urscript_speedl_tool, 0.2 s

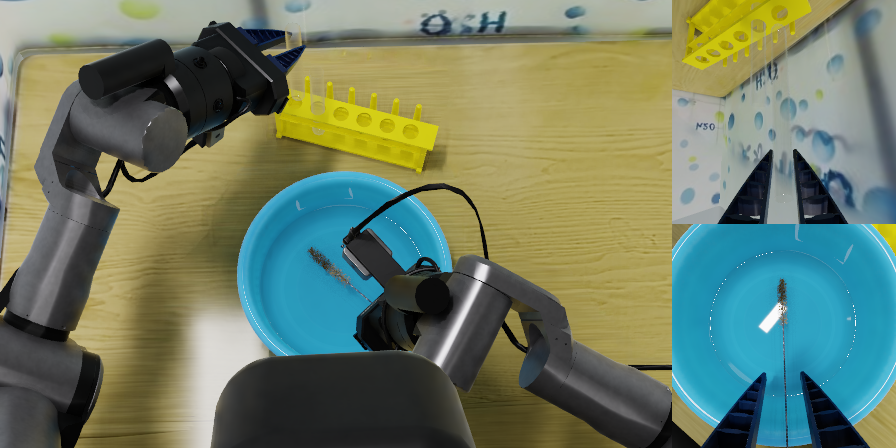R 59 1197 290, -26 93 27, 73 0 69, 34. L -53 1048 573, 57 57 59, -71 -3 71, 19. Camera 1295, 0 95 32, 100 0 0

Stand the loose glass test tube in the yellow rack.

speedl(in_tool([0.023, 0.001, -0.057, -0.04, 0.65, 0.05]), a=5) # right
rq_move(134) # right
speedl(in_tool([-0.002, 0.001, -0.001, 0.00, 0.00, 0.00]), a=5) # left
rq_move(255) # left
